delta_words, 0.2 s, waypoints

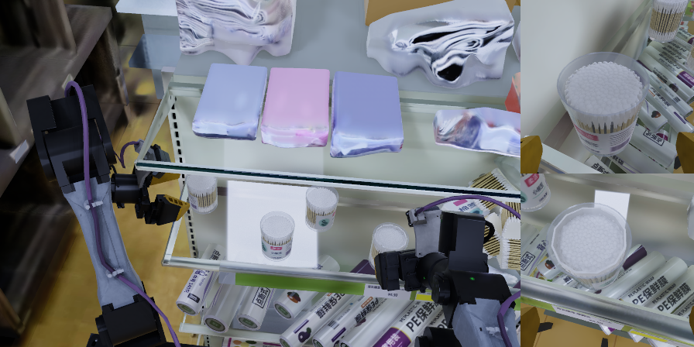R 264 758 531, -9 69 72, 99 -2 14, 91. L -163 783 719, 89 35 28, 31 -1 -95, 83. Camera 846, 0 71 70, 100 0 0

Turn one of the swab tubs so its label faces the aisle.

R left 11 up 4 away 9 tipaway 6 ccw 17 tipleft 4 open 1 L right 0 open 1
